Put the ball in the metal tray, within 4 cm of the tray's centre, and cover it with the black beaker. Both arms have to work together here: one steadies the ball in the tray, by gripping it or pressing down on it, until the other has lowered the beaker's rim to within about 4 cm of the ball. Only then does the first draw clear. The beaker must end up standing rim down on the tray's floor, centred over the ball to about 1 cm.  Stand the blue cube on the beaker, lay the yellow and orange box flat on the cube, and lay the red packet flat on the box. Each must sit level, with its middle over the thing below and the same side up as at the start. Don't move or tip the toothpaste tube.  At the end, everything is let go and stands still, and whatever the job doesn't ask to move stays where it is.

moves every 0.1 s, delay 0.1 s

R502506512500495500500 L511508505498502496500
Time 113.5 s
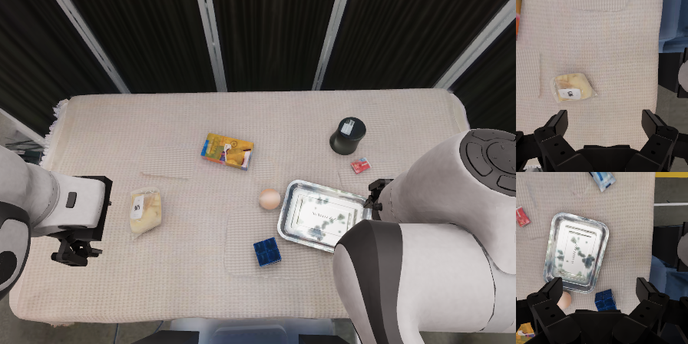C569 R548641275502600500495500400085e542556157 L420640280500600501498501400085e418556162

R504513525500489500500 L522516511496504492500
R507524545499480500500 L540529520492507484500
R511534561498474500500 L553540530490510479500
R513542574497469500500 L561549537488512475500
R515547582496466500500 L564555542487512474500
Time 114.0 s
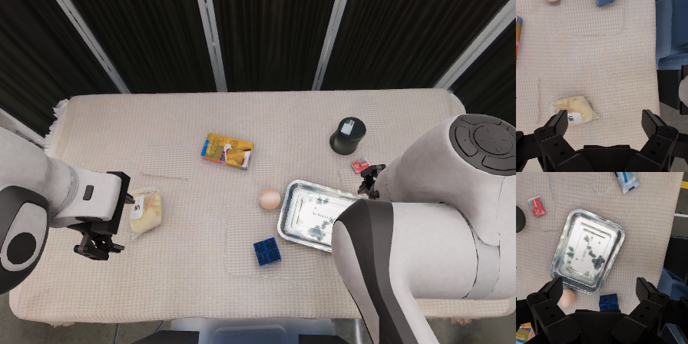C569 R550645286501600503513503401085e544552168 L432646283515599495491496401085e416553171

R515549586496465499500 L565557545487512473500
R516549588496464498500 L565558547488512473500
R515548589497464498500 L565558548490512473500
R515548589497464499500 L565558549491512473500
R514547587498465500500 L565558548492512472500
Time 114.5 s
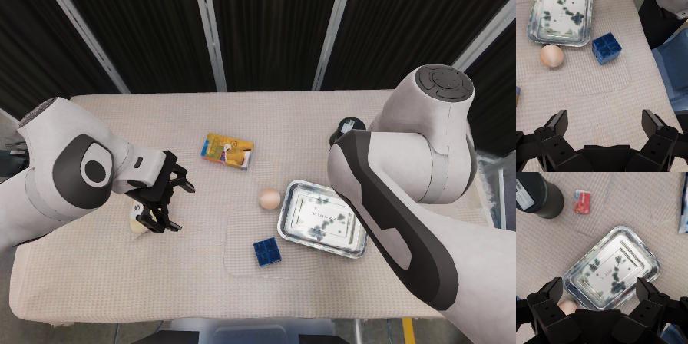C569 R555661314501600502553501415085e546549204 L457664295547586477474489404085e418549206

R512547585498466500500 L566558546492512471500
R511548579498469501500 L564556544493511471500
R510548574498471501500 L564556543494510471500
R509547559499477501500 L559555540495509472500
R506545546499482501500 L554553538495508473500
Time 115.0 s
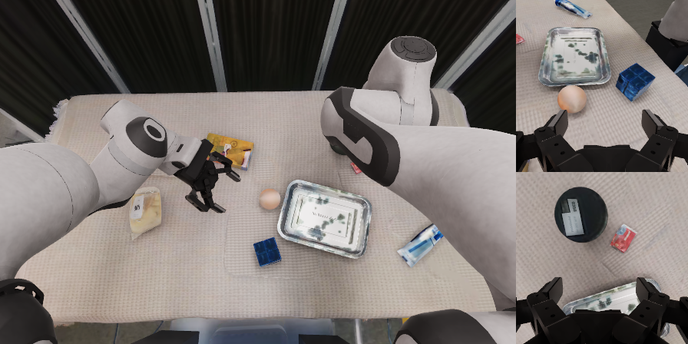C569 R560676340502600500582499443085e546559234 L481683307569563464459493409085e429561241

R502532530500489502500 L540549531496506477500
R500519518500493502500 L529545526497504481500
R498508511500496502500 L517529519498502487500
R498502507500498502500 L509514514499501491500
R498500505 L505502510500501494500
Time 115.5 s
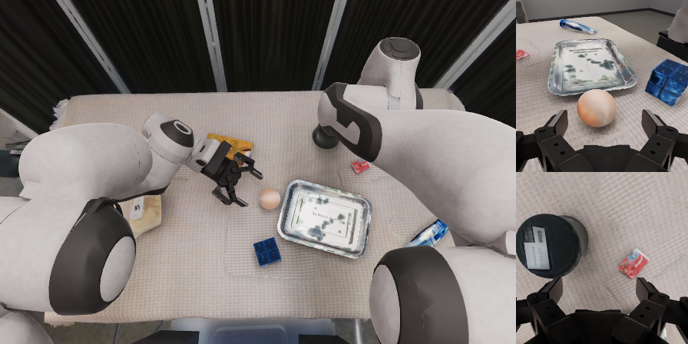C569 R562686349502600500588498453085e547567245 L494700315578546457453498412085e433580262

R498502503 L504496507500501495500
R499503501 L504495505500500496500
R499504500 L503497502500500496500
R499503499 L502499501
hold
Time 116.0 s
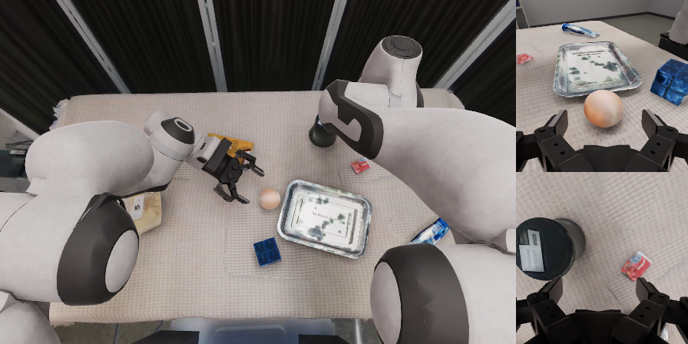C569 R561686350501600500589500454085e548567245 L495699317579544457452499412085e433583264

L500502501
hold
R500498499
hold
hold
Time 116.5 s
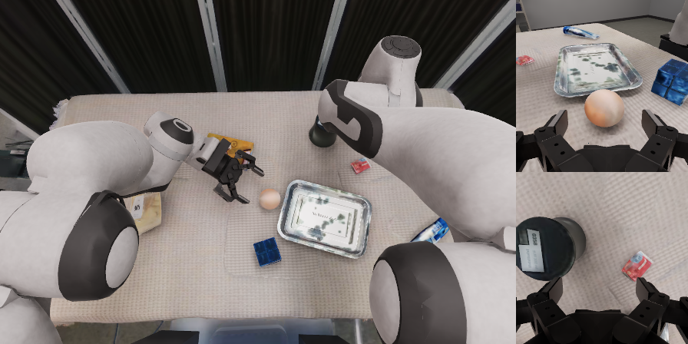C569 R561686350500600500589500454085e548568246 L495700317580542457452500412085e432584265

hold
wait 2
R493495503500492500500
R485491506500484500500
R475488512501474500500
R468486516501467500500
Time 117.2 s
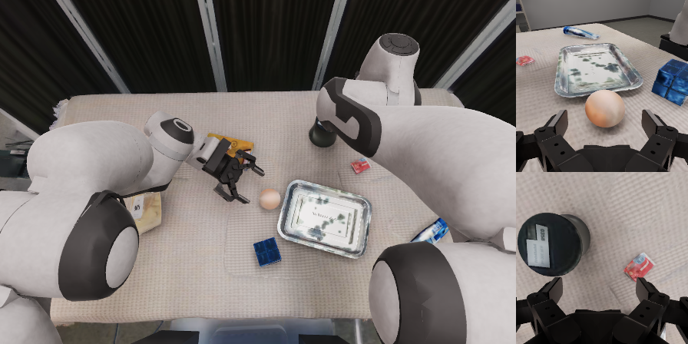C569 R558685351500600500592500462085e547568246 L495700317580542457452500412085e432584265

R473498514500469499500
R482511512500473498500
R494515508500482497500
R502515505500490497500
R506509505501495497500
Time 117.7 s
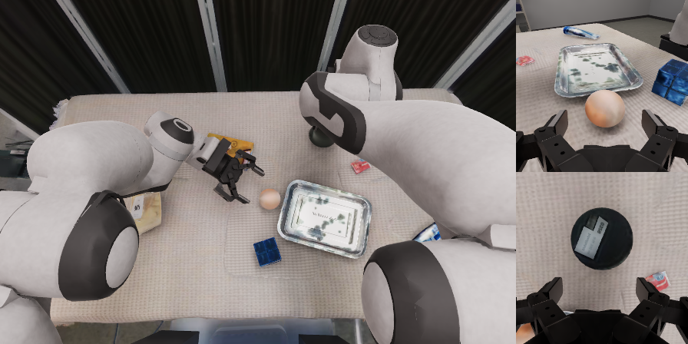C569 R548684354498600499600502493085e546569247 L495700317580542457452500412085e432584265

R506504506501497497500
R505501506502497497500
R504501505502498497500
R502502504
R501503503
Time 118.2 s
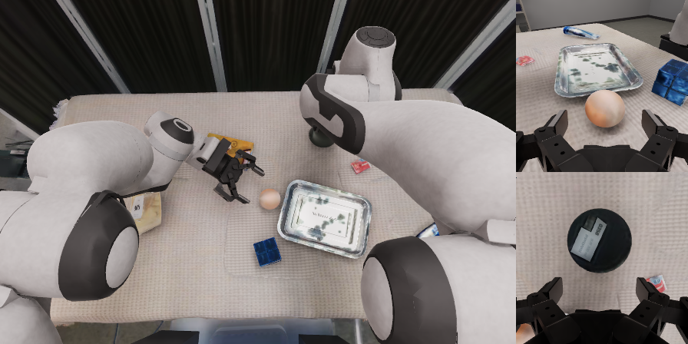C569 R549685355499600499600501496085e547570248 L495700317580542457452500412085e432584265

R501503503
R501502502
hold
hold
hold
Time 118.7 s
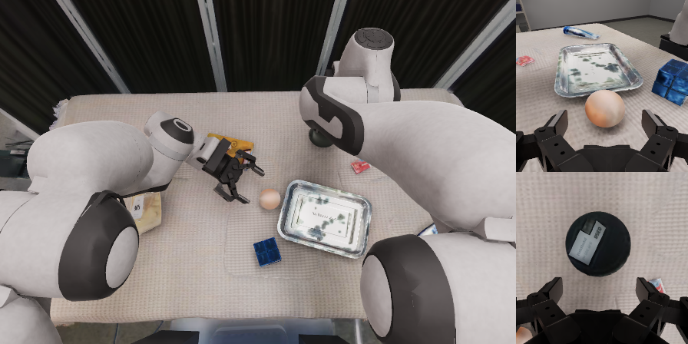C569 R550686355500600500600500497085e547570249 L495700317580542457452500412085e432584265

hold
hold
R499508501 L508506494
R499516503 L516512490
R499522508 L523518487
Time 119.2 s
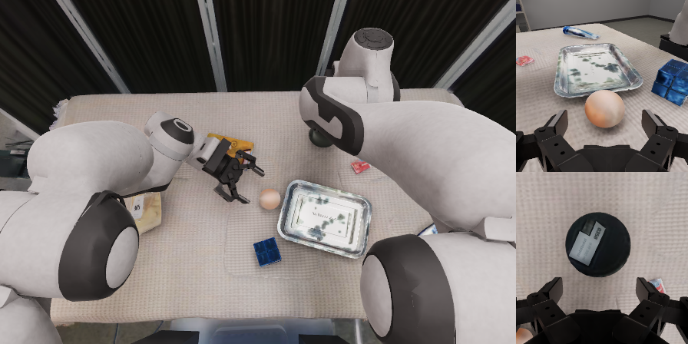C569 R550687356500600500600500496085e547571249 L495700316580542456452500412085e433584265

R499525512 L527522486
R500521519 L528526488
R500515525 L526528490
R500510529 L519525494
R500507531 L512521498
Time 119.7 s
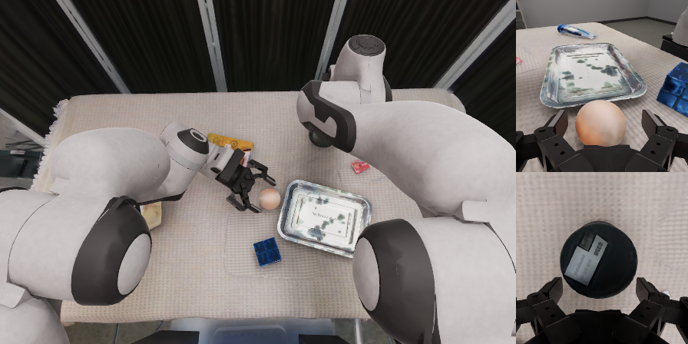C569 R549694360500600501600500496085e547576254 L504705310579541455451498413085e436585265

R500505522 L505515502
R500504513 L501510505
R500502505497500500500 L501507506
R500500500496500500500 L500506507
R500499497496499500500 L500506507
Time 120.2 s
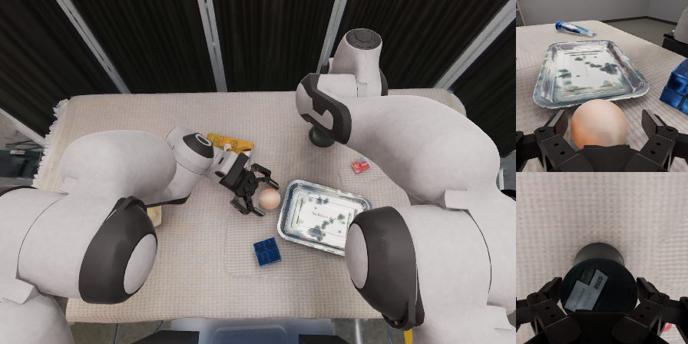C569 R550696367500600503600500496085e547581258 L505707309579542455451498413085e437586265

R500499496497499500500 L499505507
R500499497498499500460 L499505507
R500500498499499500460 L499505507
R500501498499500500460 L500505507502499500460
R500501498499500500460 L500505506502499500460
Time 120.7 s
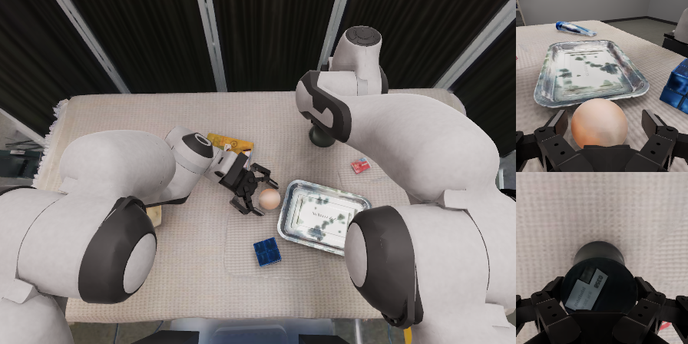C569 R550695367500600501600500496080e547582259 L505707309579542455452498412083e437586265

R500501498499500500460 L501505506502500500460
R500501498499500500460 L501504504502500500460
L502503503501500500460
L502504501500500500460
L502503500500500500460
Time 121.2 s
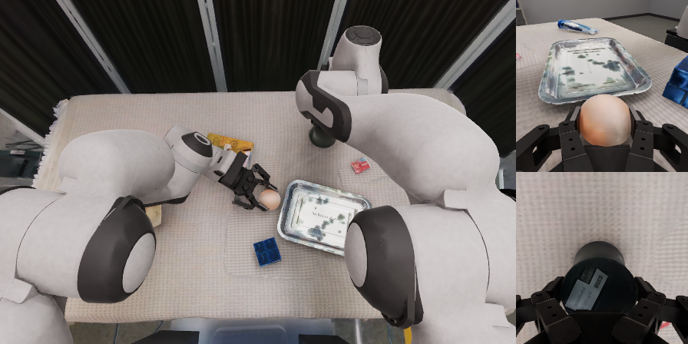C569 R550695367500600500600500496080e547582259 L505707311579543457452500412050e437586265

L501503500500500500460
L501502500500500500460
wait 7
L500501500
L501489500
L503477499
L515463495
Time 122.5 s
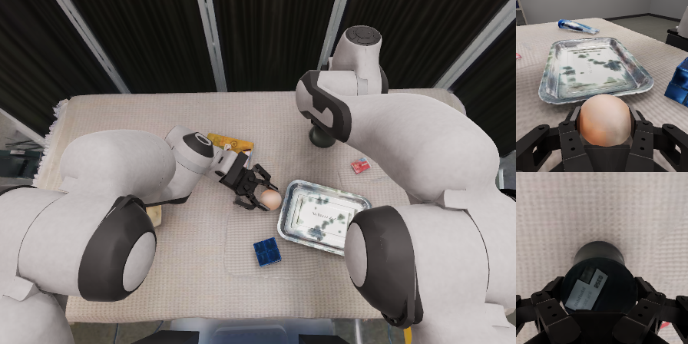C569 R550695367500600500600500496080e547582259 L505708311579543457452500412050e437586265

L526449490
L543452482
L555461474
L561478468
L563492466498499502490
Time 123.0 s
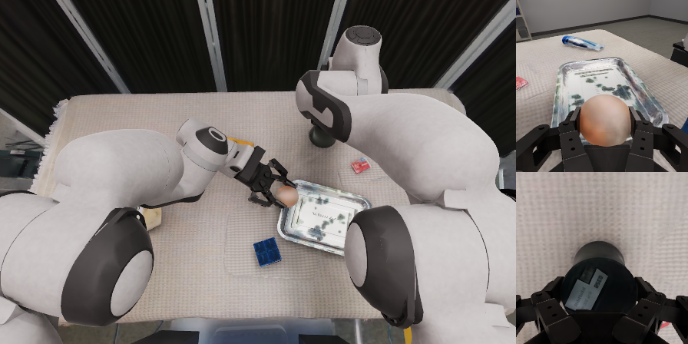C569 R550695367500600500600500496080e547582259 L519697309580542457451502413050e440582261

L558502468497499502490
L553506472497499502490
R500487497500497500490 L541510480497499501490
R500473494500495500490 L532513487
R499455480500490500490 L518513496
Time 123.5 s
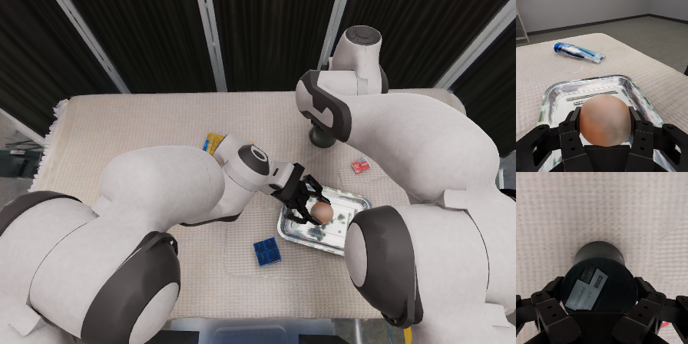C569 R550695366500600499600500497079e547581258 L541699297579543456451501413050e448583259

R498438468501486500490 L509512501
R496433448502483500490 L503510504
R495435430503481500490 L502508504
R495447415503481500490 L501506503
R495458406503481500490 L501504502
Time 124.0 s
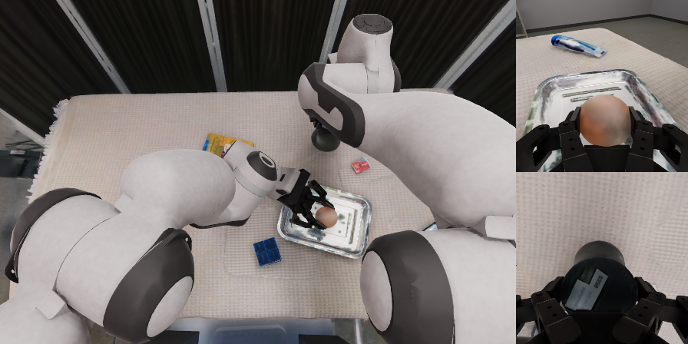C569 R548681355500600497599500513079e547570247 L544706296579543456452499412050e451587261

R496467403504482500490 L501503502
R496472404506482500490 L501502502
R496475407507482500490 L501502502
R495476410507483501490 L501502502
R495482415507484501490 L501501501
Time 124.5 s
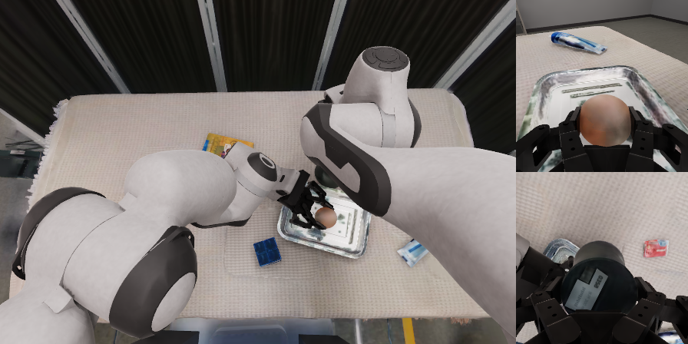C569 R546673323501600493594501535079e545554223 L544707296579543456452499412050e451589261

R495488421508485502490
R495502438508487502490
R496512454508490502490
R496514474508494502490
R496513488508496502490
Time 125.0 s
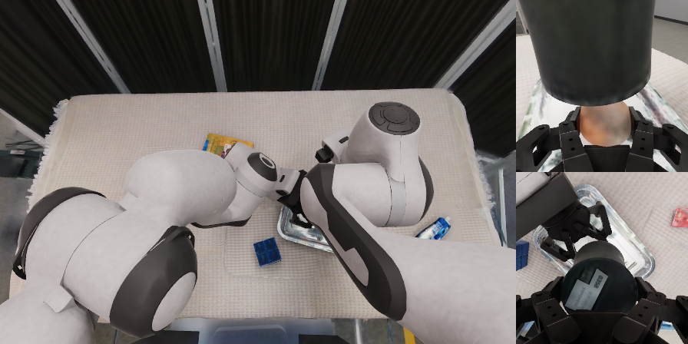C569 R545674299502600493587502550079e543548202 L544707296579542456452499412050e451589262

R495505498508498502490
R495498503507499502490
R495495505507499502490
R495493506507499502490
R495493505507499502490
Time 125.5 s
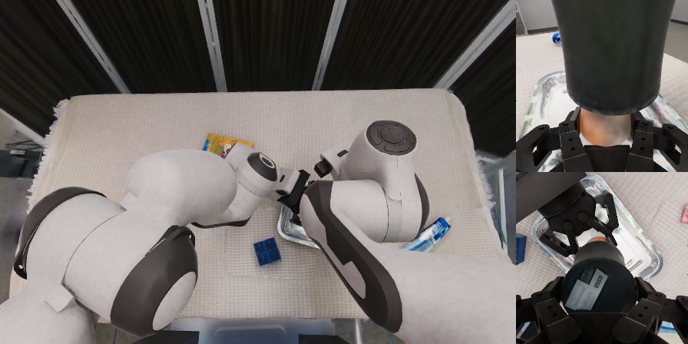C569 R545678296502600494586501551079e543548201 L545708297580542457452500412050e451589262

R495494505506499502490
R496494503505500501490
R498494500504500501490
R499496499
R500497498
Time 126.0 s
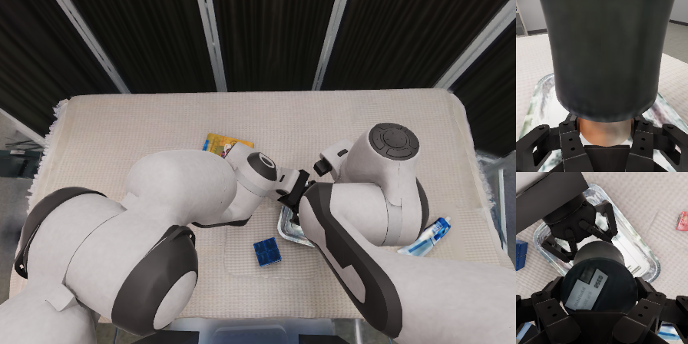C569 R544677297500600500586500552079e543548200 L545708297580542456452500412050e451589262

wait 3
R500502501
R500502502
R500502502
R500502502
R500502502
R500502502
R500501502
hold
